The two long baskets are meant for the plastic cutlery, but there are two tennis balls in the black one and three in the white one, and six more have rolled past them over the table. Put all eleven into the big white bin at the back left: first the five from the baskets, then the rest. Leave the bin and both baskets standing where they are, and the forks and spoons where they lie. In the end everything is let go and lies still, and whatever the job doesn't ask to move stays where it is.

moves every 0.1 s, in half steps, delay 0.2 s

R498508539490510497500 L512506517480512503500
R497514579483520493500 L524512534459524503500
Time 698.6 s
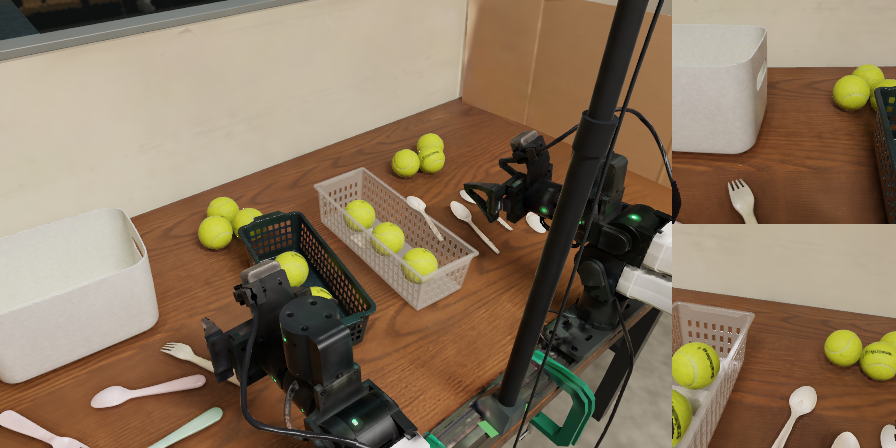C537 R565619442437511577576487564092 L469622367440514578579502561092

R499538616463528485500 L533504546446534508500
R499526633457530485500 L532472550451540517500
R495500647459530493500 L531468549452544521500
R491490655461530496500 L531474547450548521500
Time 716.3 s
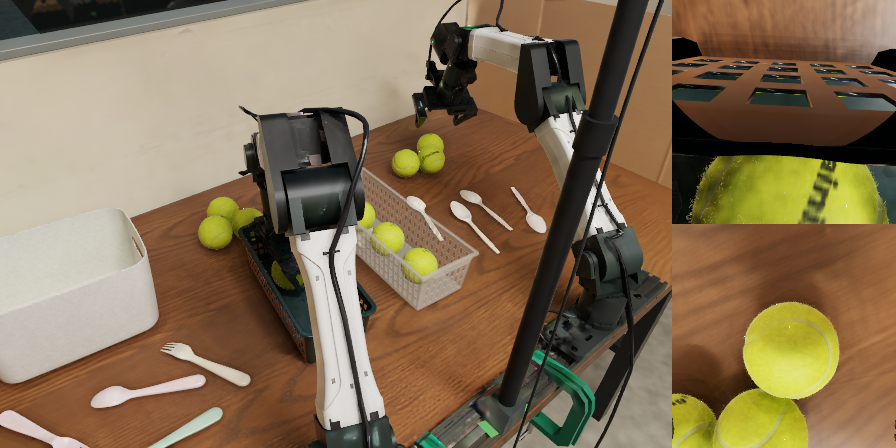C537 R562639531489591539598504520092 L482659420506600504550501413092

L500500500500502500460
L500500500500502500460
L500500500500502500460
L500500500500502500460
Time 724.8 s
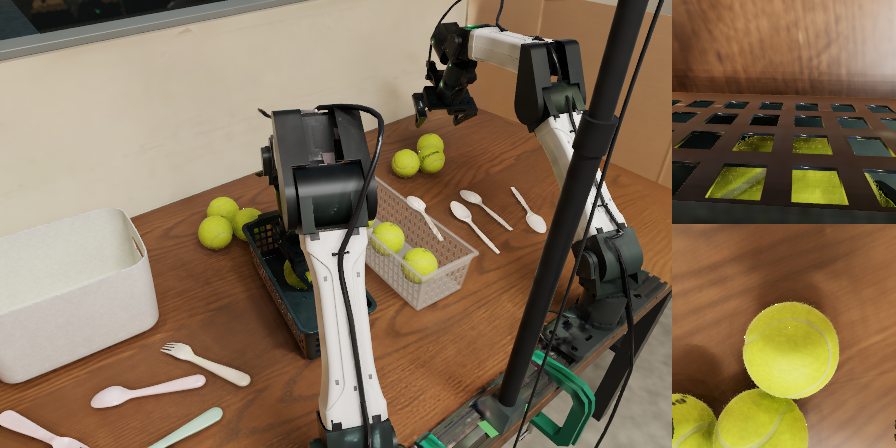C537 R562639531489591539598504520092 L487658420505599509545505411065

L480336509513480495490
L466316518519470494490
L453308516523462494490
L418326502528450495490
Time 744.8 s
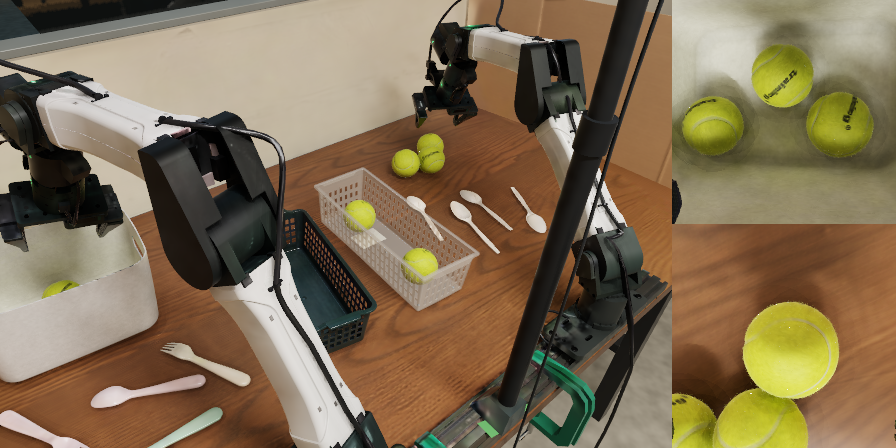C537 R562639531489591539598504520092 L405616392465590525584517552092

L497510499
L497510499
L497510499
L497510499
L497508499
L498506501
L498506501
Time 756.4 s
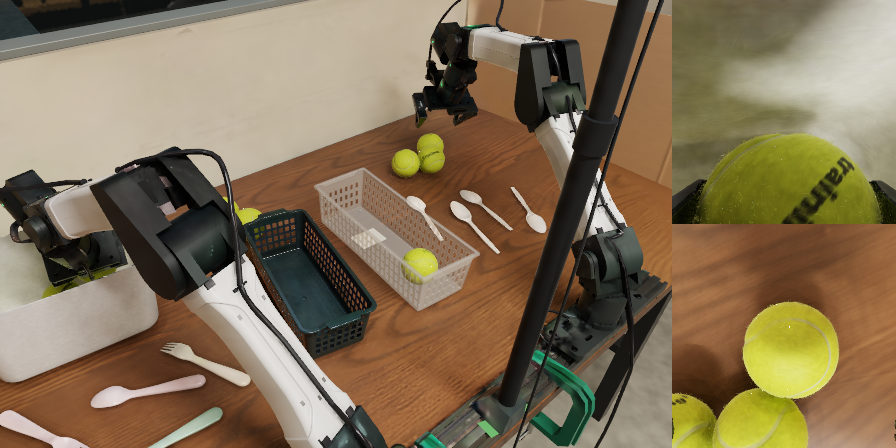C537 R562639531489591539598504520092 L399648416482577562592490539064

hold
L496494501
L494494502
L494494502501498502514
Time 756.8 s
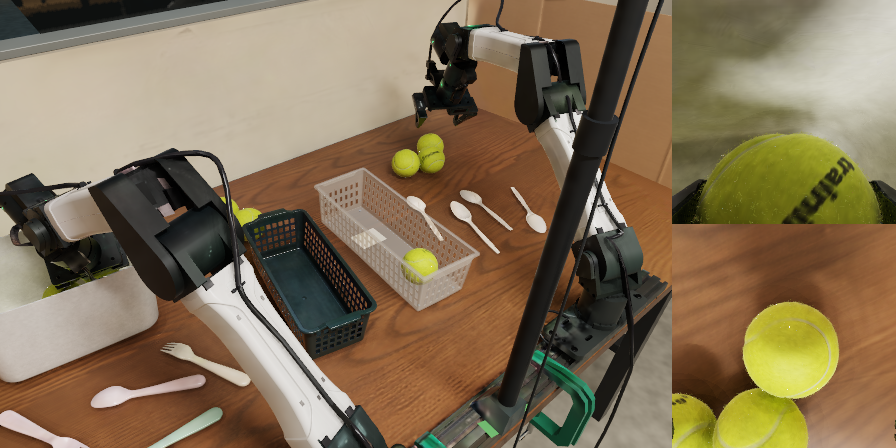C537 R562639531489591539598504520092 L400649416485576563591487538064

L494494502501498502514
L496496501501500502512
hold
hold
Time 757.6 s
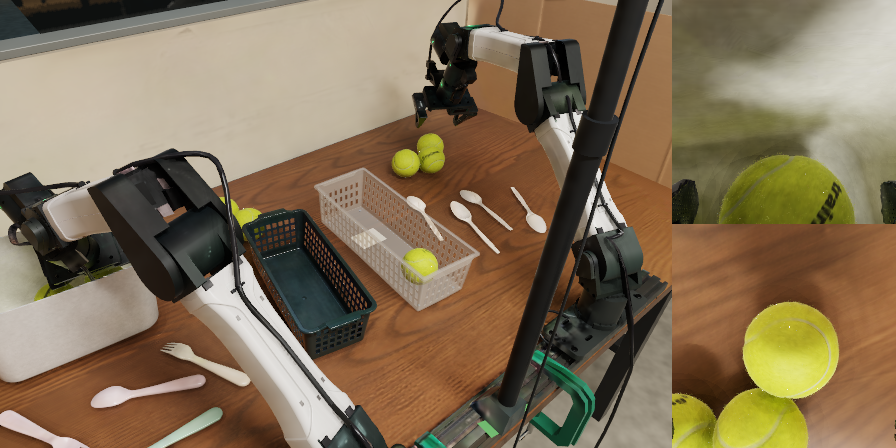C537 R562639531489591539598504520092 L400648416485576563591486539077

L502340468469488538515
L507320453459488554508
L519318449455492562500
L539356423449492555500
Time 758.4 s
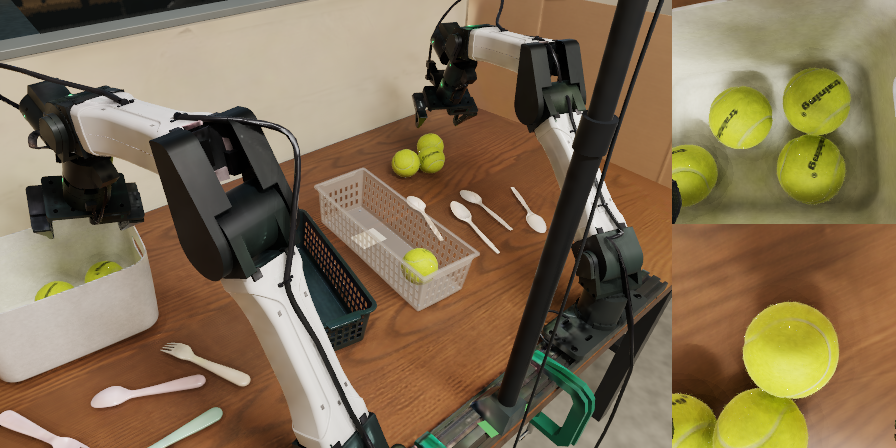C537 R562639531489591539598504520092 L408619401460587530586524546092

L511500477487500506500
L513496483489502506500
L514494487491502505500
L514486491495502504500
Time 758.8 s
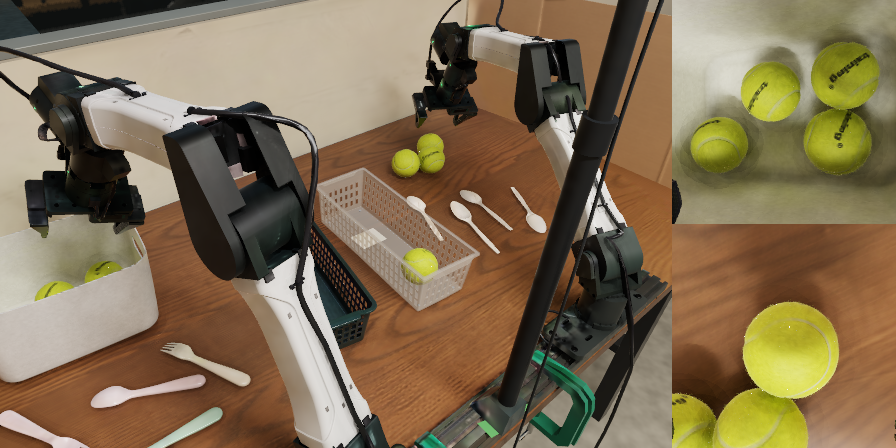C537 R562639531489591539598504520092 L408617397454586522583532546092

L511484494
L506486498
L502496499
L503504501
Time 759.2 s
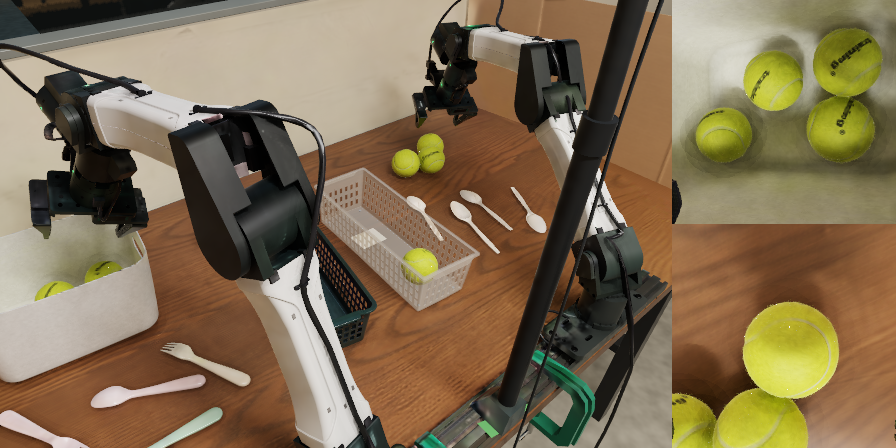C537 R562639531489591539598504520092 L410616396453586520583535544092

L503506501
L502506499
L500504500
hold
hold
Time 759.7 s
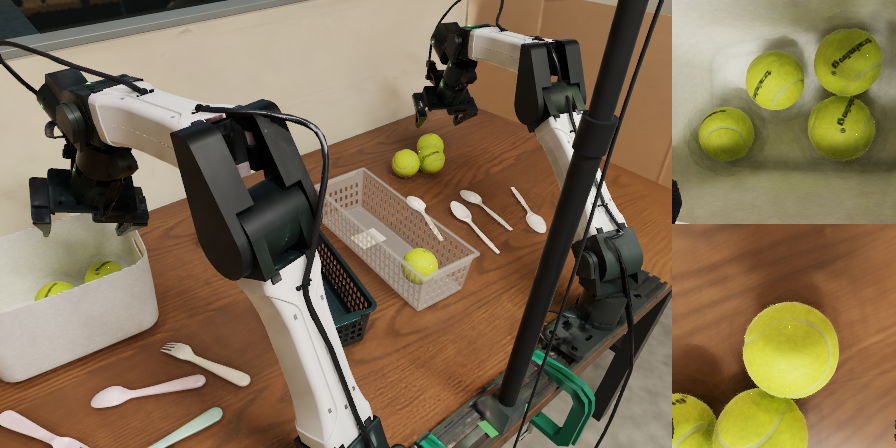C537 R562639531489591539598504520092 L410616395453586520583535544092

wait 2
L542508511501512496500
L584514522499524492500
L629516537497540486500
L650508548499548484500
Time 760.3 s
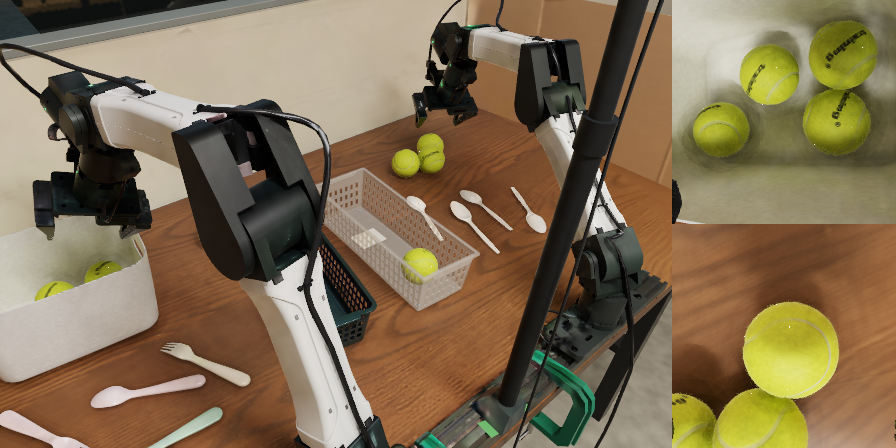C537 R562639531489591539598504520092 L413618395455587519584534542092

L658508550499556479500
L663516546496558476500
L665522543495562472500
L667524543492564471500
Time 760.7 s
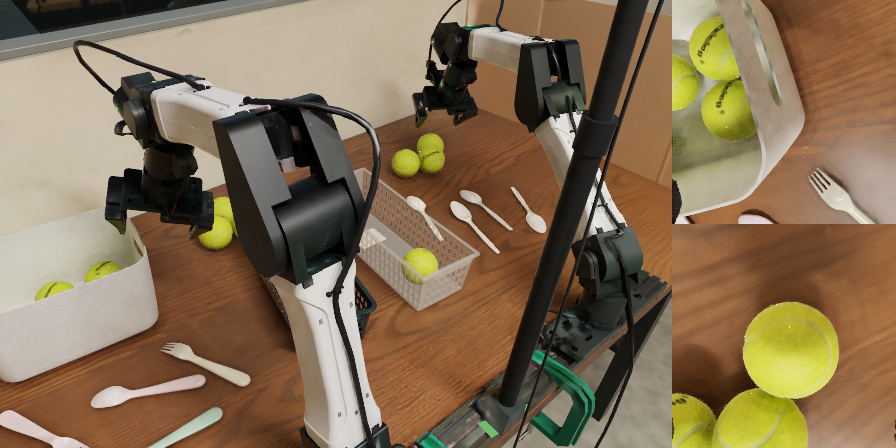C537 R562639531489591539598504520092 L438620402469592525595528517092

L667522543492566471500
L669520544492568471500
L669524544490568470500
L668528546487568468500
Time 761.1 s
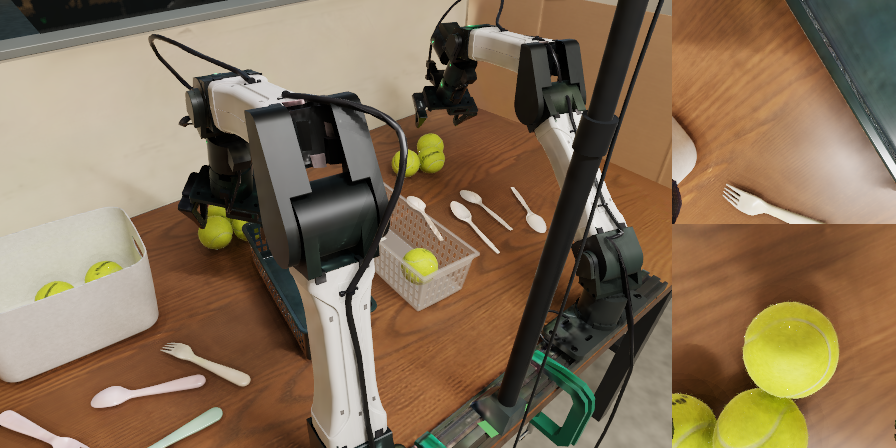C537 R562639531489591539598504520092 L465624408491596525597514483092

L664530554486568471500
L663528557486566471500
L665526556487564473500
L665526556487560473500
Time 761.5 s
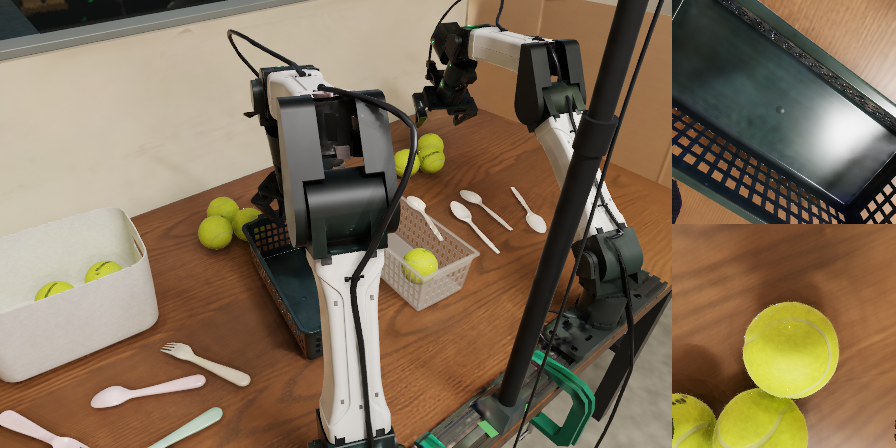C537 R562639531489591539598504520092 L493628412512598513585497448092

L659528552487554475500
L652530550488548477500
L631536542491540480500
L612542536492532482500
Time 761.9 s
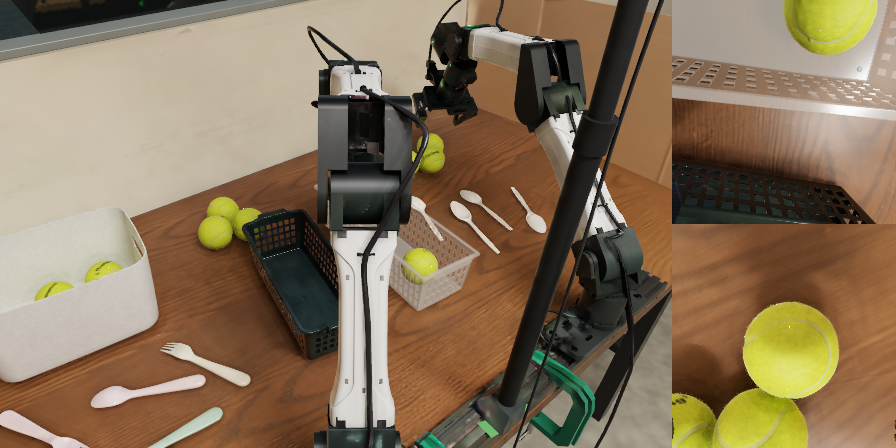C537 R562639531489591539598504520092 L520632419523597497563483424092

L569532523494518487500
L535520516496508489500
L515510512499502492500
L510508511501502491500
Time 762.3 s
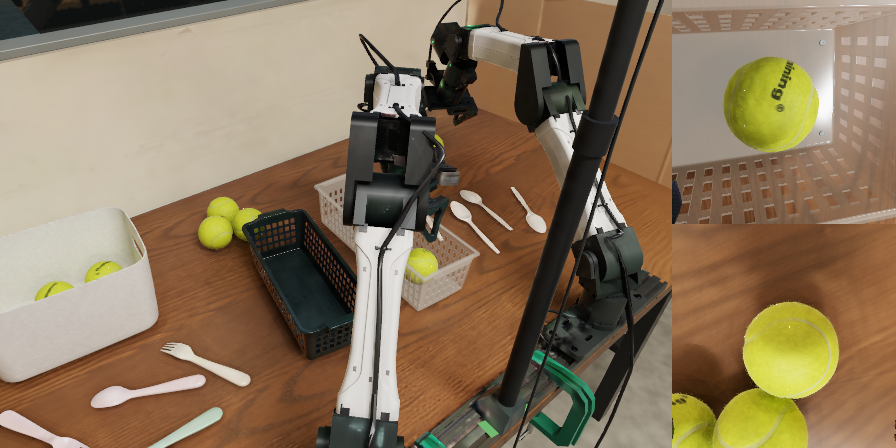C537 R562639531489591539598504520092 L535636423527596488548476416092

L508510510499500492500
L507510508499500492500
L507510508498500494500
L504510505
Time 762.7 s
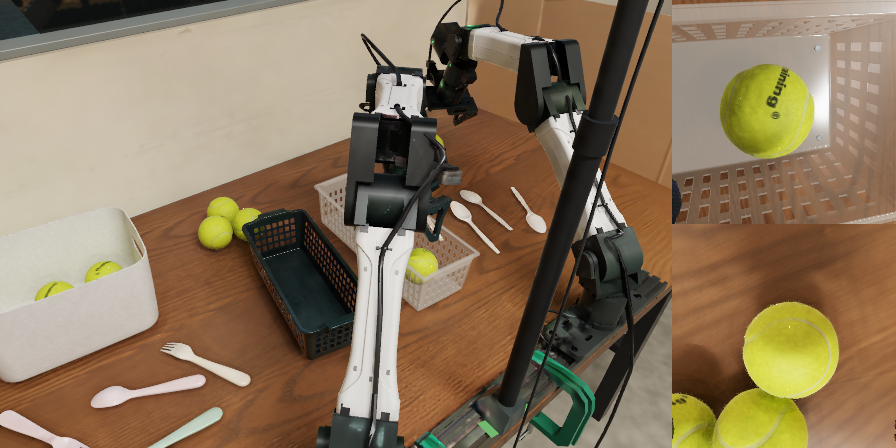C537 R562639531489591539598504520092 L536636423528595488547475415092

L502506506
hold
hold
hold
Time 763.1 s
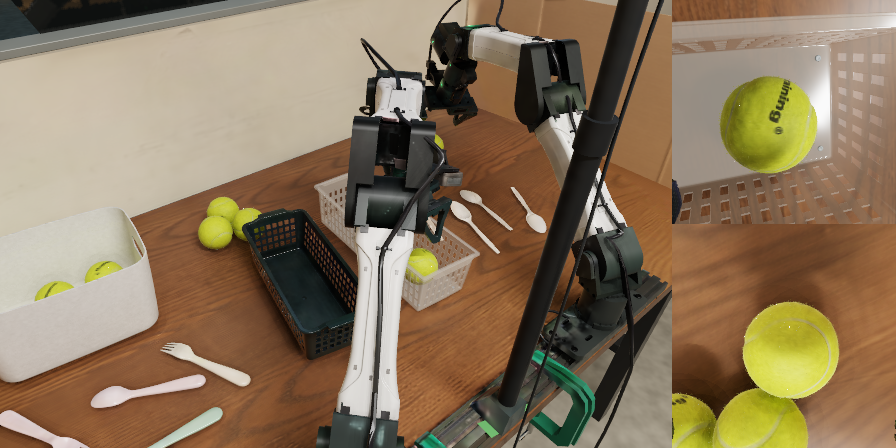C537 R562639531489591539598504520092 L537638424530594487546474415092

hold
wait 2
L502538499
L509576501500496500500
L509596489
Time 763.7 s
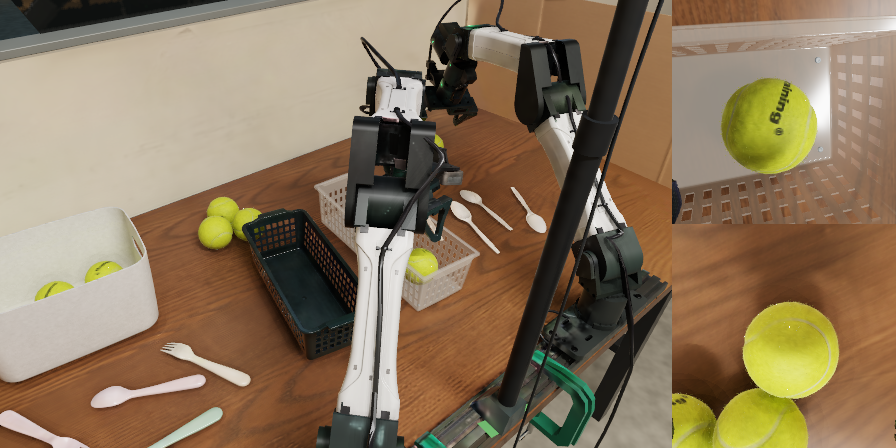C537 R562639531489591539598504520092 L538638425531594488546474415092

L511586477492498503500
L512566479
L515558482
L514540480
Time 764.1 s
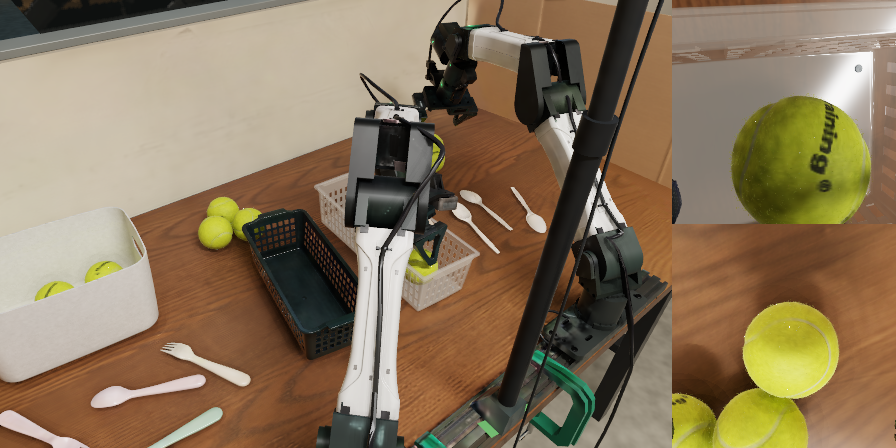C537 R562639531489591539598504520092 L538652426531594489546475415092

L513526481494500502500
L509518482494500502500
L507516485
L507516485
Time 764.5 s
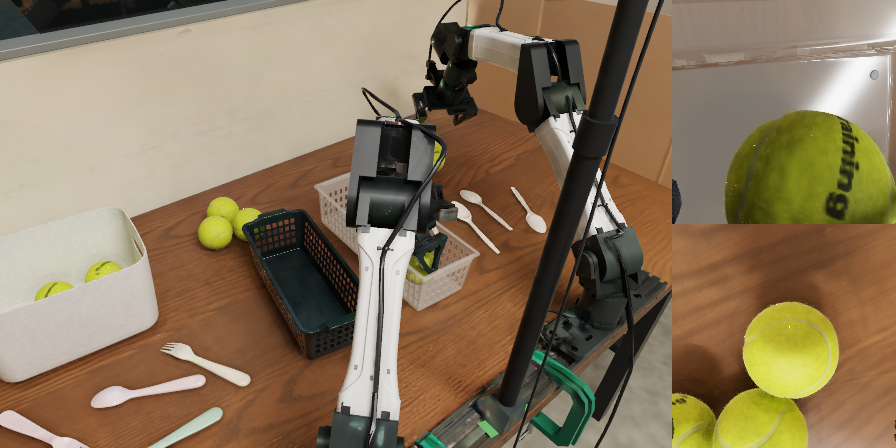C537 R562639531489591539598504520092 L539656425531595489546475415092

L507516485
L506510487
L504506492
hold
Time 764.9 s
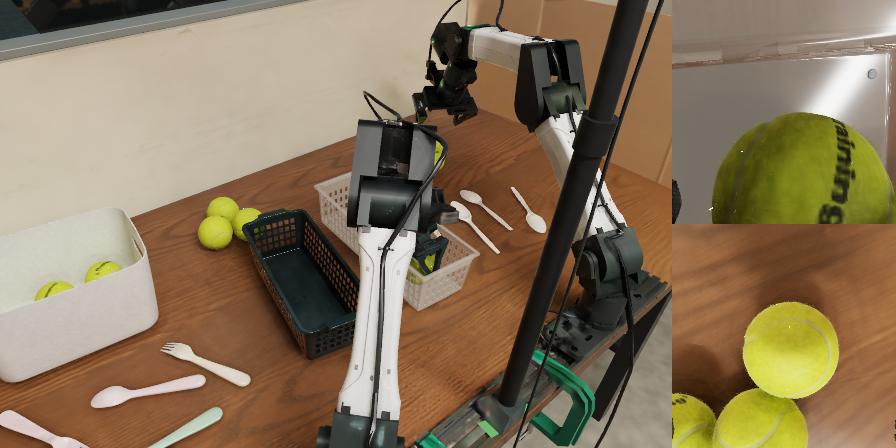C537 R562639531489591539598504520092 L539658424530594487546474415092

hold
hold
hold
L498498501500500500460
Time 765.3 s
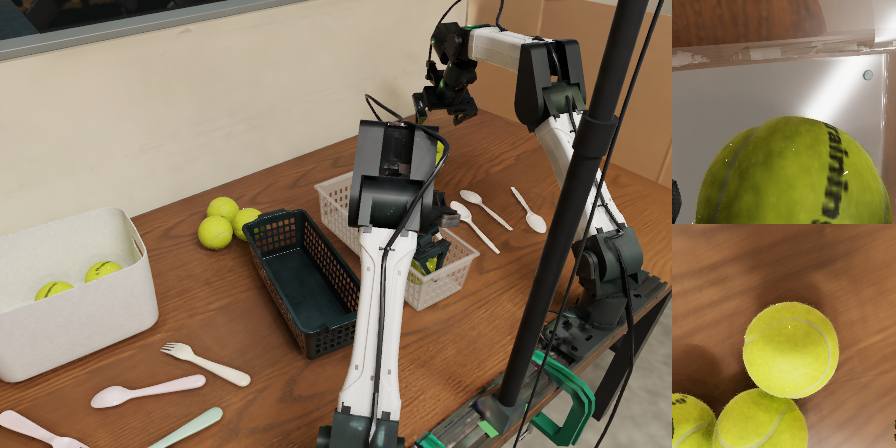C537 R562639531489591539598504520092 L540659423530594487546473416092

L499498503500500500460
L499498503500500500460
L499498503502500499460
L499498503502500499460
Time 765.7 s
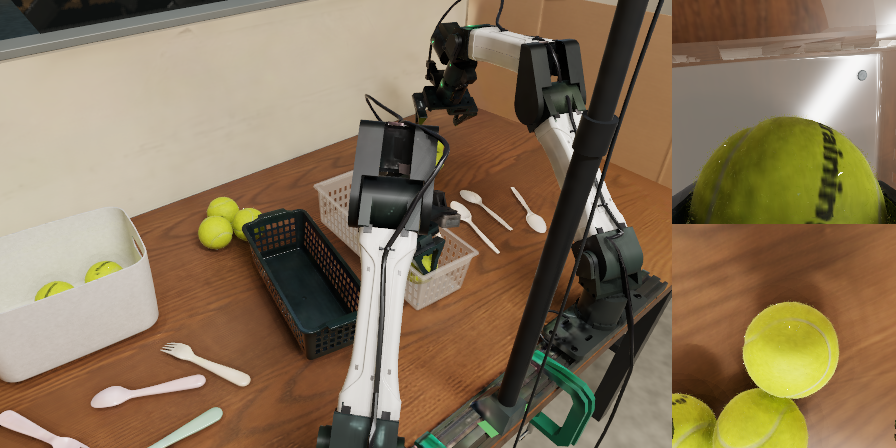C537 R562639531489591539598504520092 L540659423530594486546473416065

L499498503500500500460
L492454503510498499490
L485410507520496495490
L480356509518490498490
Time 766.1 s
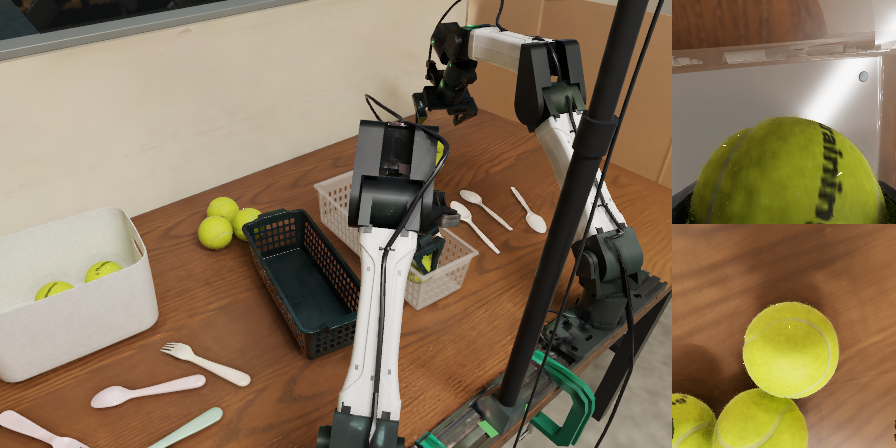C537 R562639531489591539598504520092 L540659423530594487546473416065

L477308518519486500490
L462288532526480502490
L452290538535476503490
L415314523535466505490
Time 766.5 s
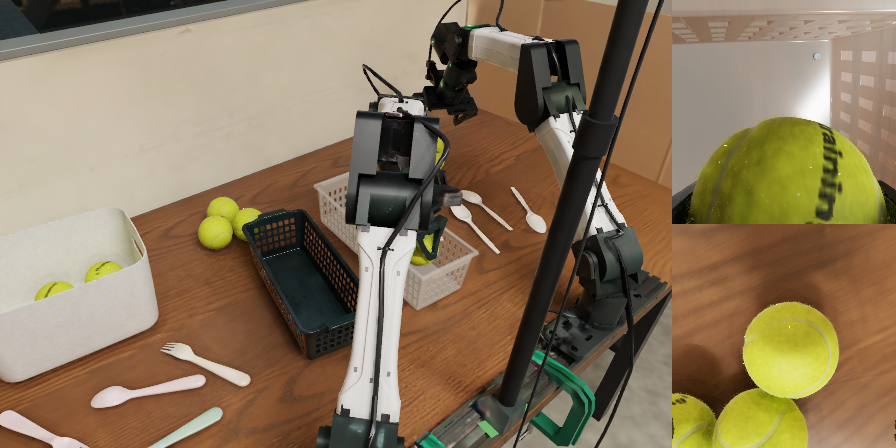C537 R562639531489591539598504520092 L538642422530594488549474417065

L386338511534458505490
L351376496524448509490
L333406487517442511490
L328434478510438511490
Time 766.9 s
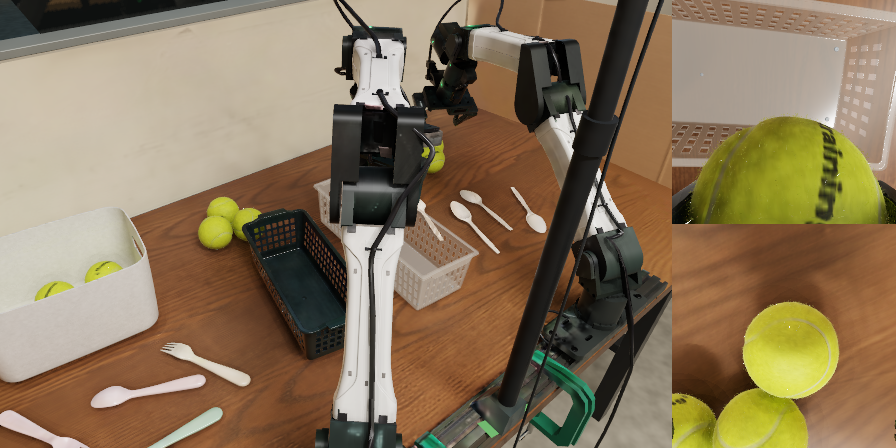C537 R562639531489591539598504520092 L525618426529595505564484424065

L327454470506438511490
L329466463506436511490
L330470465506436513490
L330468465511436515490
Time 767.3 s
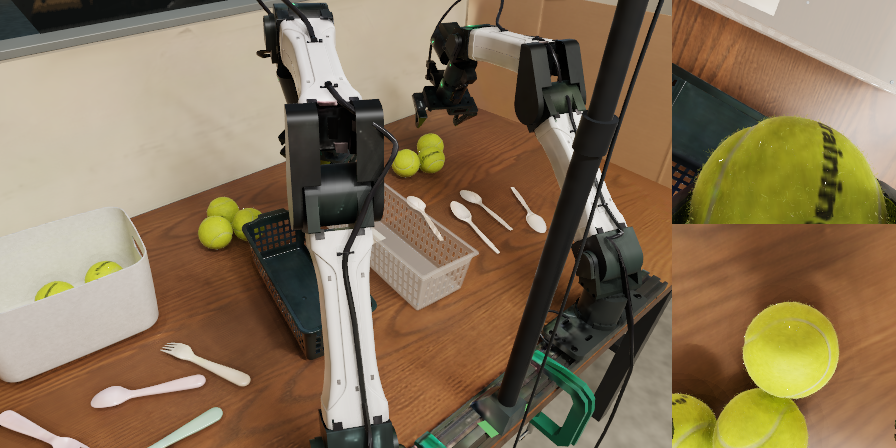C537 R562639531489591539598504520092 L496611423522596516586489449065

L330466465514436516490
L331464462514438516490
L331464462515438518490
L330462467518440521490
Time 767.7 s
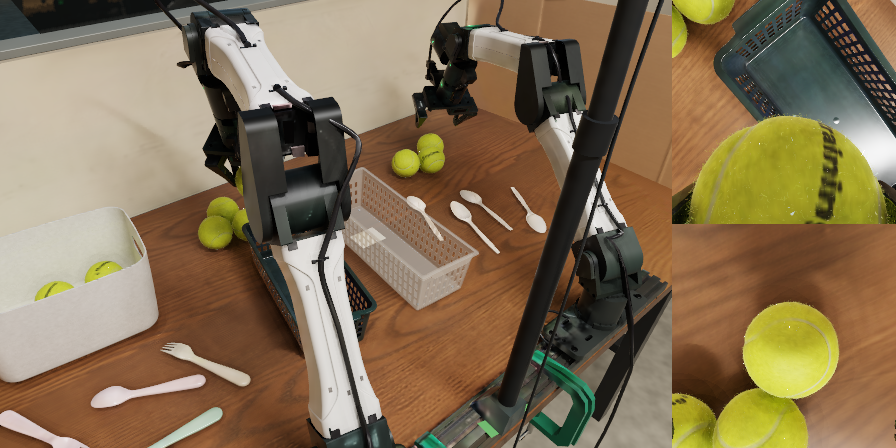C537 R562639531489591539598504520092 L467611419509597525598496481065

L326462473521440525490
L323466471524442526490
L321478472521444525490
L323496469518446523490
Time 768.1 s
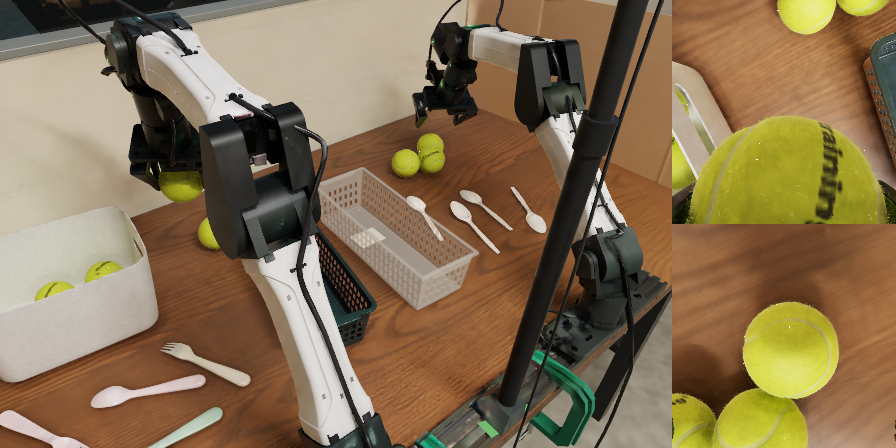C537 R562639531489591539598504520092 L439608415490593534599506513065

L323506471518448523490
L339538473512454517490
L354566474506458511490
L395600483499468503490
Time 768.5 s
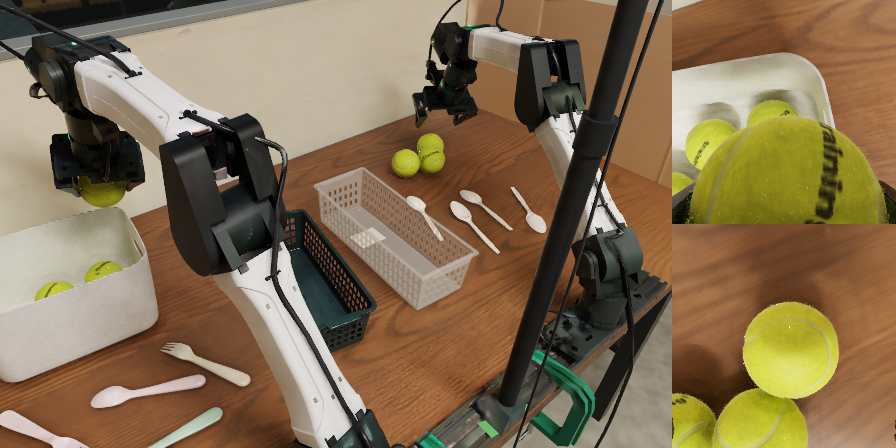C537 R562639531489591539598504520092 L410609411469586540590514541065

L427618491492474496490
L462612494489484493490
L478610493489488491490
L485594493489492493490
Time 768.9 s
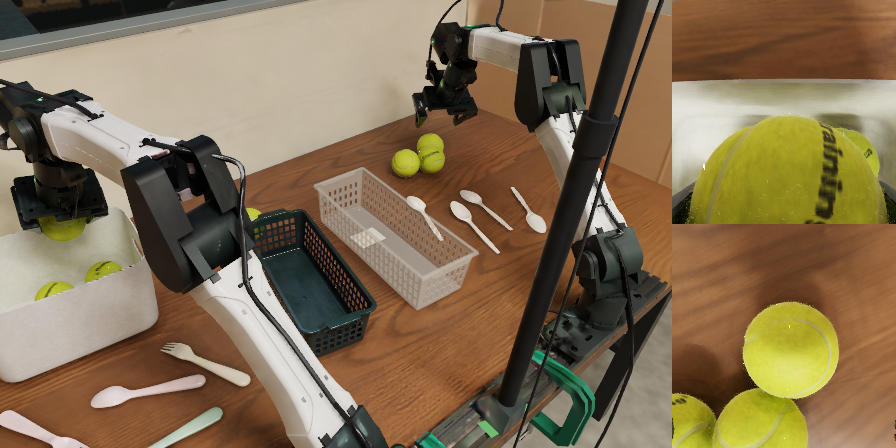C537 R562639531489591539598504520092 L394626410463586535583514554065

L487580492492494494490
L489550491493494498490
L492526490496496499490
L490510491
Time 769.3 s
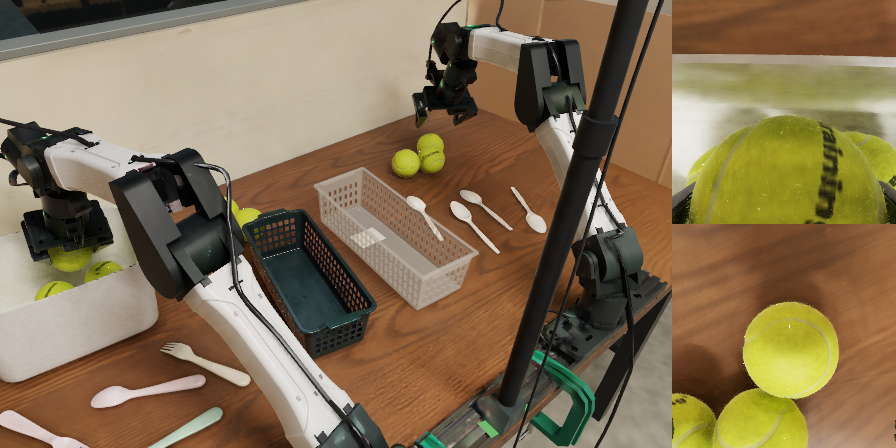C537 R562639531489591539598504520092 L393640411466589530583513555065

L491506492
L491506492
L491506492
L493506492
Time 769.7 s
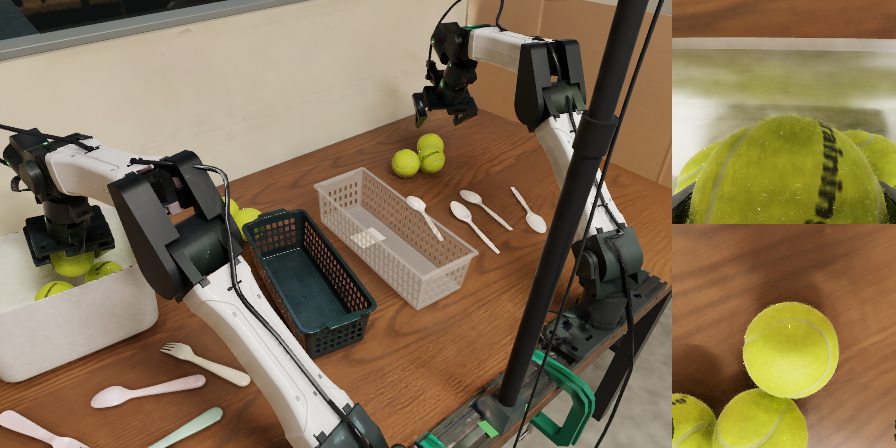C537 R562639531489591539598504520092 L393642410467590529583513555065

L493506492
L496506493498496501514
L496506495497498499514
L499504496499498498512
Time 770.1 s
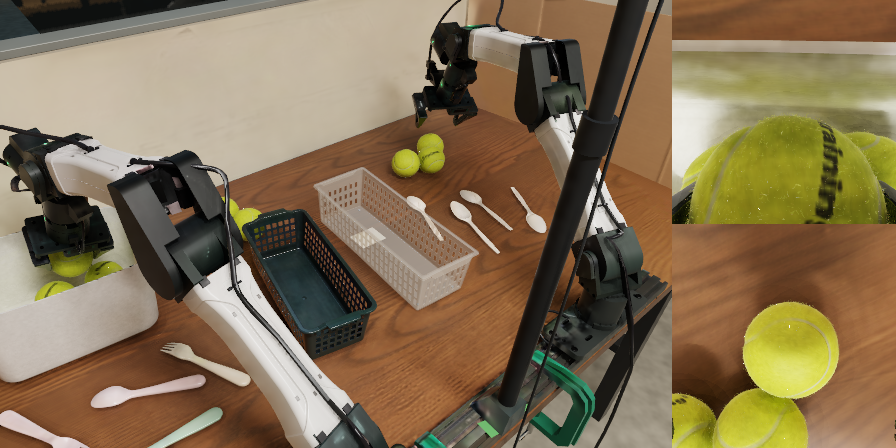C537 R562639531489591539598504520092 L392642410466589529582514556065

hold
L500496500
L501494502
L509458490
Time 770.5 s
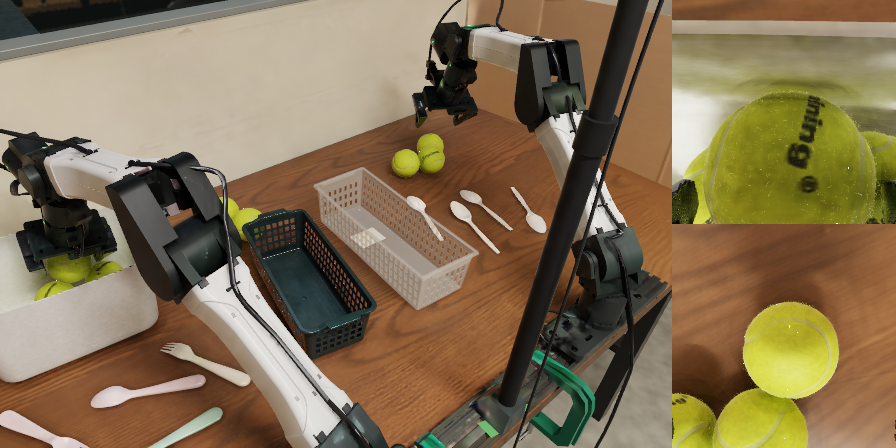C537 R562639531489591539598504520092 L392643409466590528581514556077

L517420482
L528380459500504506515
L534338446505506513515
L549318426504508518507
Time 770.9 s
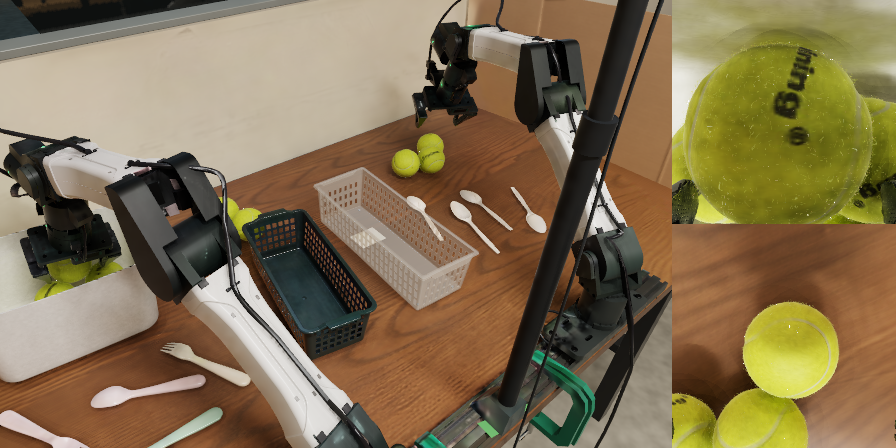C537 R562639531489591539598504520092 L395644406472593523582511556081

L560328414501510516500
L543386441500510513500
L524442471499508509500
L511482490498508505500
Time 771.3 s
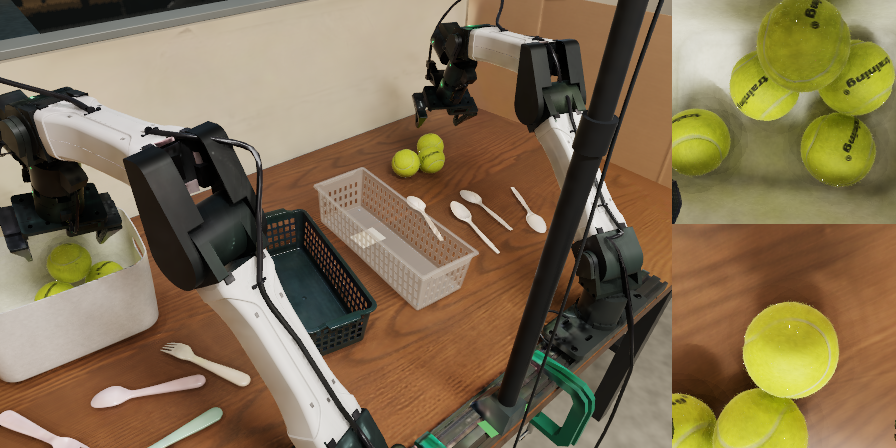C537 R562639531489591539598504520092 L402621394467591524582515556092

L513494494496506501500
L509486495499506503500
L509486497499504504500
L508486497
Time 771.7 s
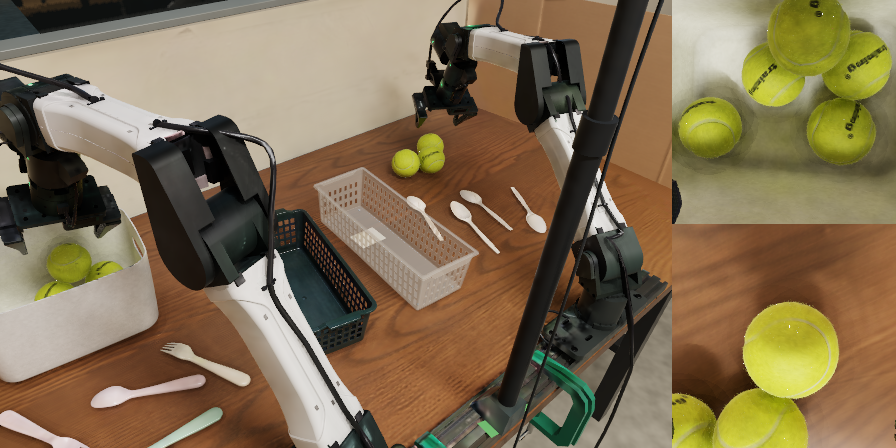C537 R562639531489591539598504520092 L403618392467591524582516555092

L506482498
L501476502504502505500
L501480504504502505500
L499490504
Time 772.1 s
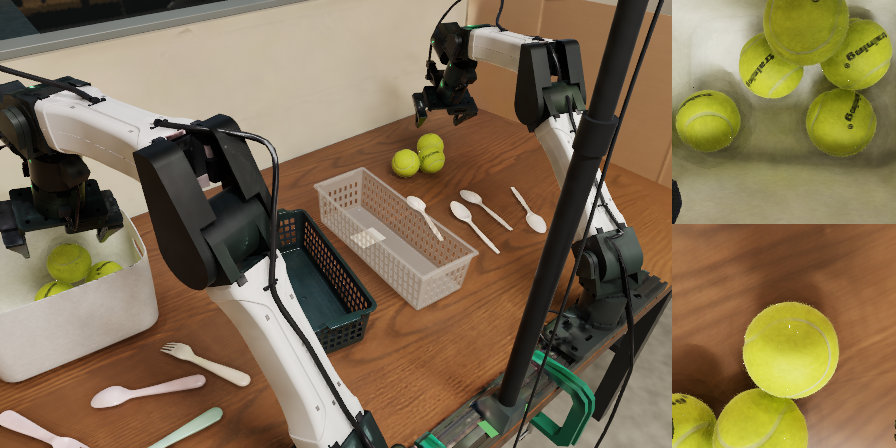C537 R562639531489591539598504520092 L404618391467592523583516553092

L499498504
hold
hold
L524500532503518497500
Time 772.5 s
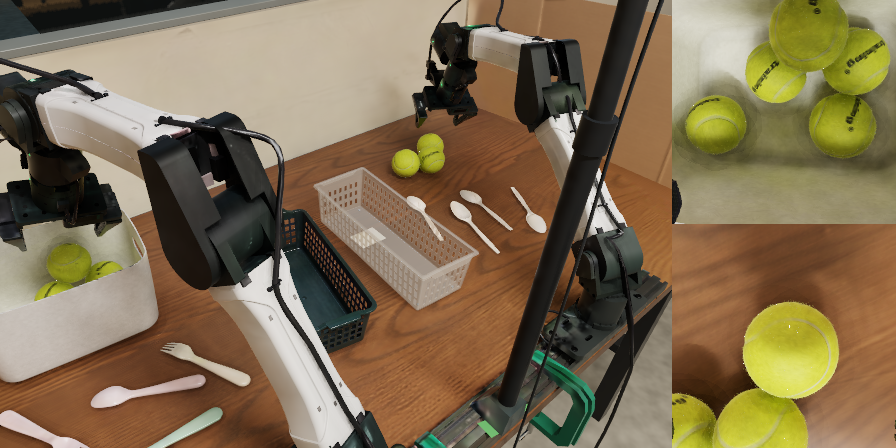C537 R562639531489591539598504520092 L404616391465591524583518553092

L548498566504534494500
L571496598508554493500
L585492621511566490500
L586494627515572489500
L580510625516574486500
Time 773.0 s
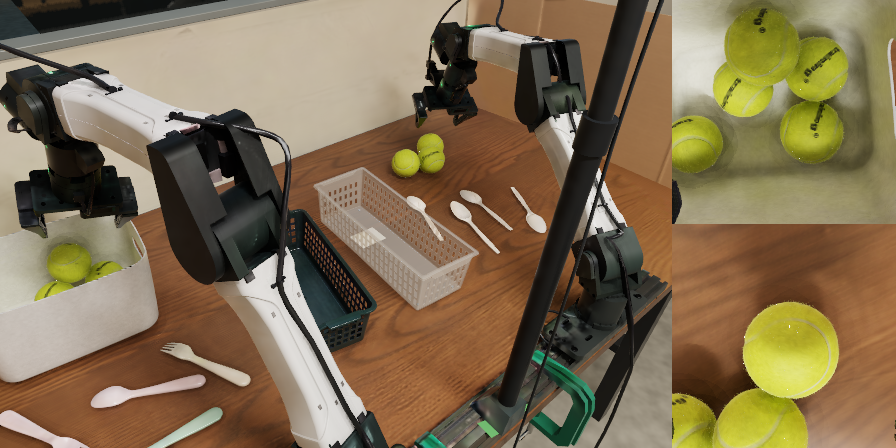C537 R562639531489591539598504520092 L411614399470591530590516539092

L580536623516576484500
L582550622516578484500
L583572620518578483500
L582586618520578483500
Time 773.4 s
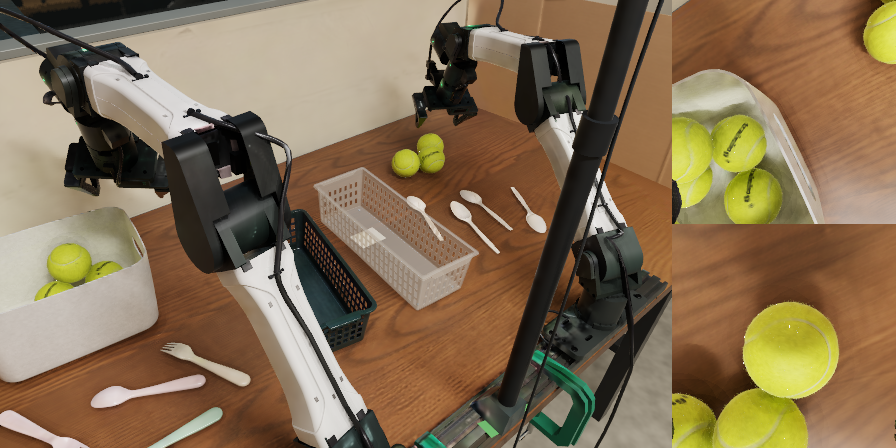C537 R562639531489591539598504520092 L423613418487588545599512506092

L571606603520570483500
L560618589520562483500
L549614570518550483500
L544610555514542485500
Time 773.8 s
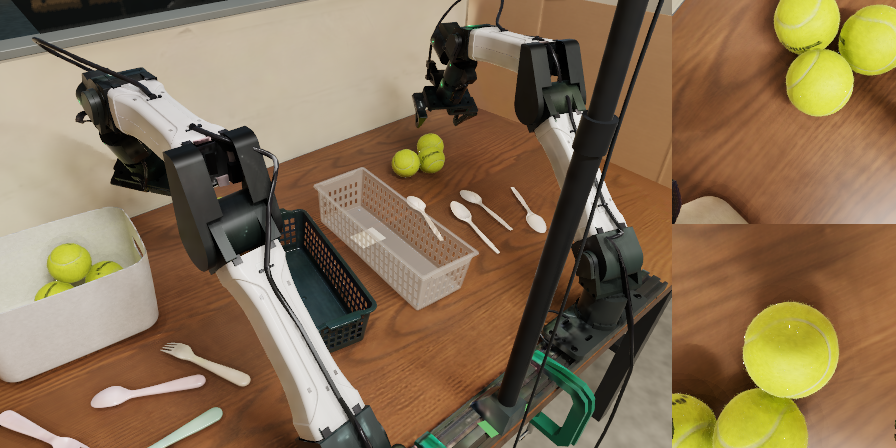C537 R562639531489591539598504520092 L434625434510585553595507471092

L535578535508530487500
L530552519504518488500
L522532514502512489500
L518524511502508489500
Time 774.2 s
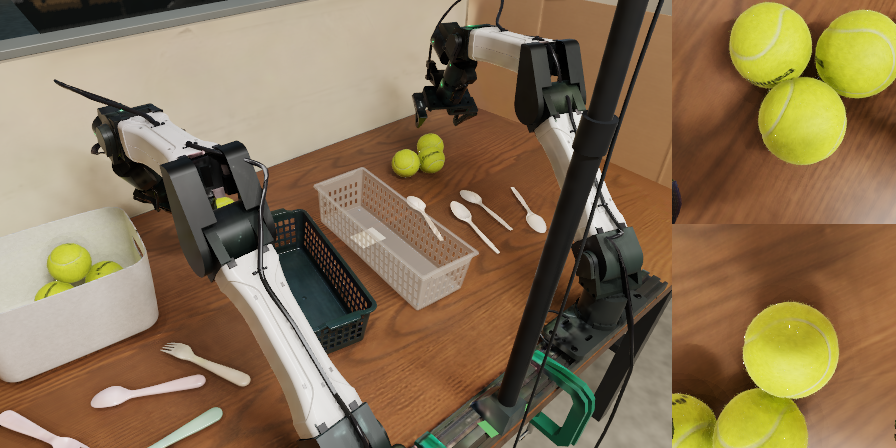C537 R562639531489591539598504520092 L437637441522581555589507455092

L516526509501506489500
L516526509501506489500
L513524508499504492500
L510514505
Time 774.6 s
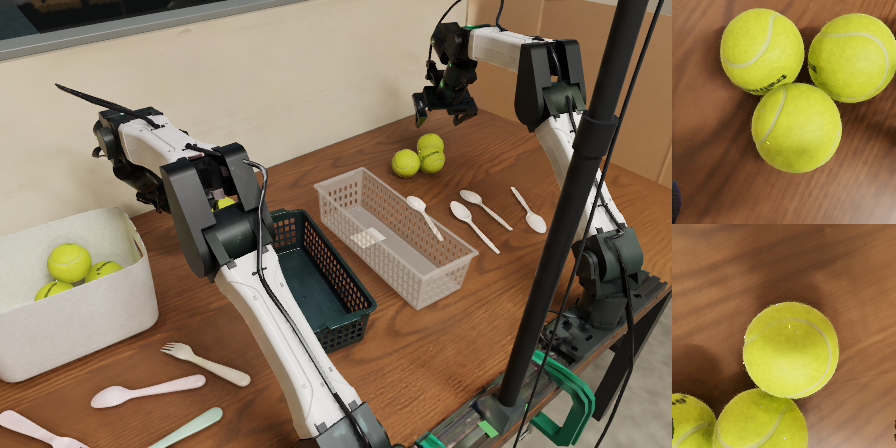C537 R562639531489591539598504520092 L438638441525580555588506453092

L506502504
L501496502
hold
hold
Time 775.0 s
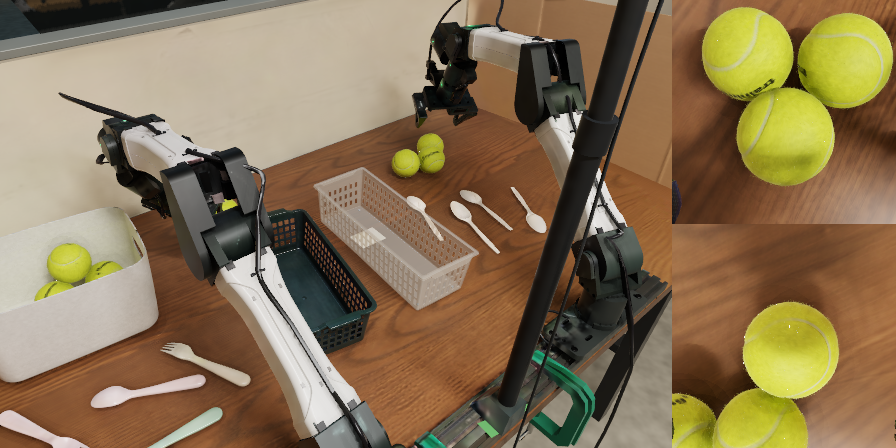C537 R562639531489591539598504520092 L440641442528579555587503451092

hold
R496534514 L506530517500496500500
R494568527 L514560535
R494594532 L523586537495496498500
R496614525493500498500 L529608524487496492500
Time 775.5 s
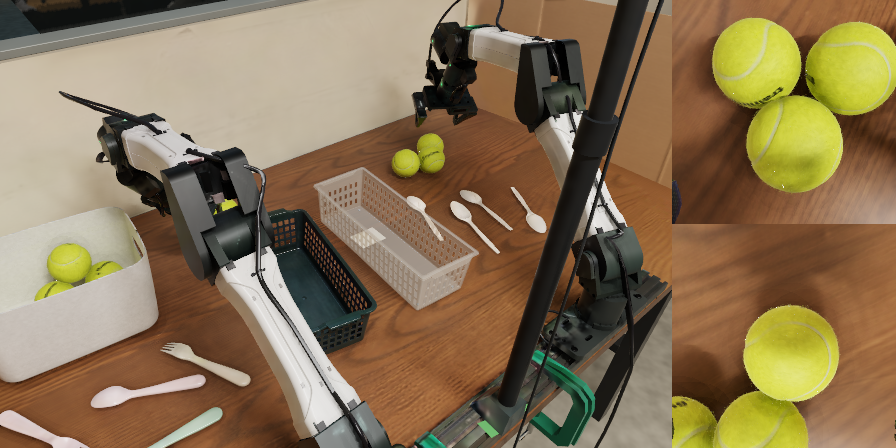C537 R561639532488591541598504520092 L439640445526578557587507451092

R496598520 L521602512487496492500
R496574520 L508588506488494496500
R498542518 L501558497491494499500
R499520515 L500538494491494499500
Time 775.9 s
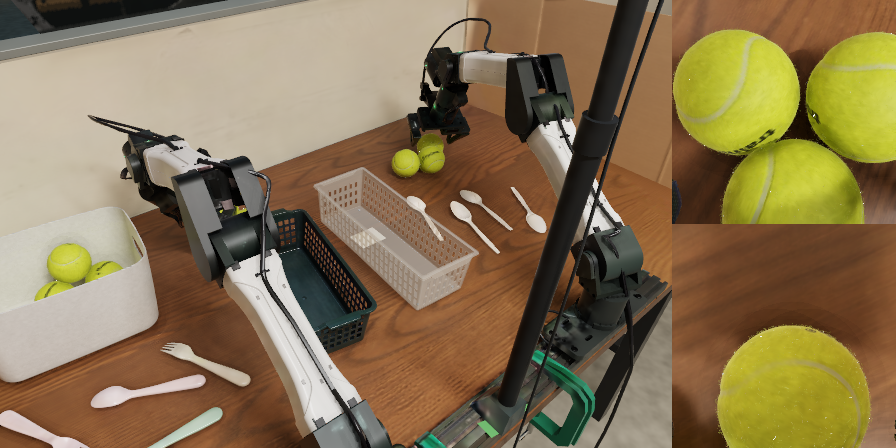C537 R560655535489592538598504520092 L444652451529577557586506449092

R499512511 L501526491491494499500
R499510511 L499524492493494498500
R501514508 L499524492493494498500
R501514508 L499524490491494499500
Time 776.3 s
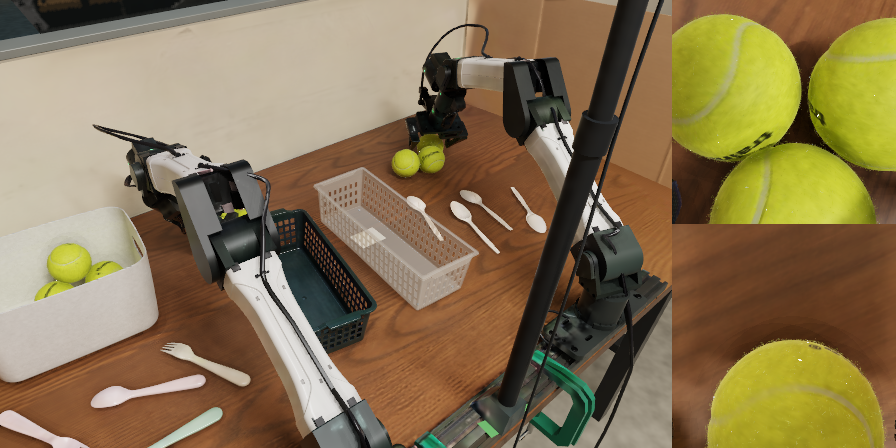C537 R560657536489592539598504520092 L444655452529577556586505449092

R501516504 L499520492494496500500
R503512501 L500514494
R503504501 L501510496
hold
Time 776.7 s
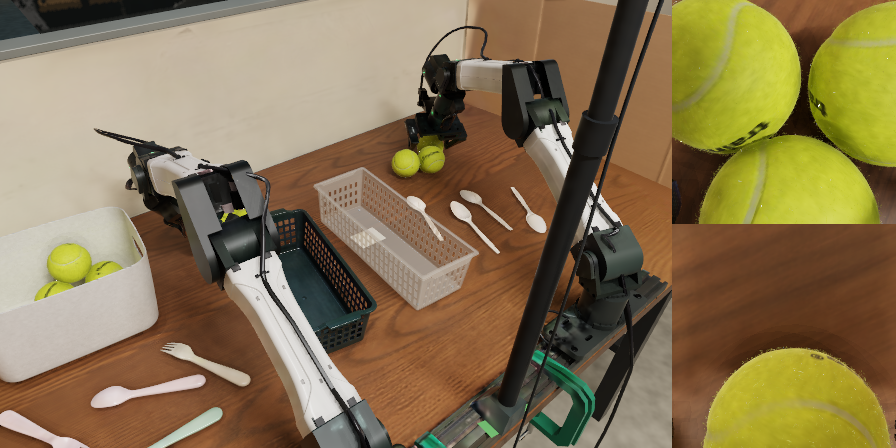C537 R560659537488591539598504520092 L444658451528579555587504451092

L499494503
L499492503
L499492503
L499492503
L499494503
L499492503
L499494503
L499494503
L499494503
L499494503
L499494503
L499494503
L499494503
L499494503
L499494503
R500500500500500500460 L499494503500500500460
R500500500500500500460 L498494501500500500460
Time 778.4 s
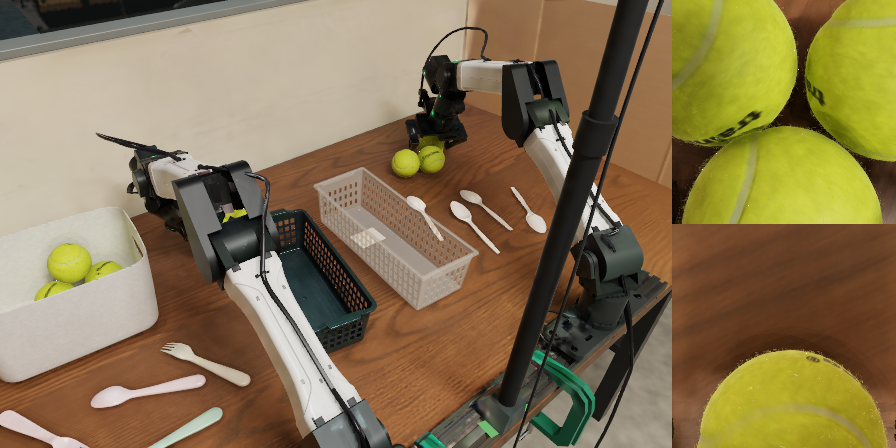C537 R560659537489591539598504520092 L444659450528579554587503451092

R500500500500500500460 L498496501500500500460
R497500499501500502460 L501504497499500498460
R497500499501500502460 L501504497499500498460
R497500499501500502460 L501504497499500498460
